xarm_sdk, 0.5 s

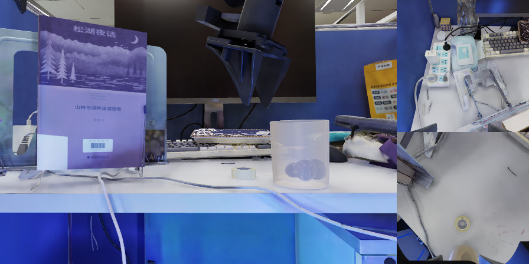R 362 -91 129, 26 27 -93, 72 -69 0, 53. L 330 306 271, 75 1 -67, 1 -100 0, 74. Camera -40 -5 73, 100 2 1, 2 -100 -1
right.set_servo_cartesian([362.5, -91.0, 129.3, -179.8, -21.8, 46.1])
right.set_gripper_position(610)
left.set_servo_cartesian([329.9, 306.2, 270.6, 179.8, -48.2, 0.8])
left.set_gripper_position(846)

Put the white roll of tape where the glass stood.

finish()
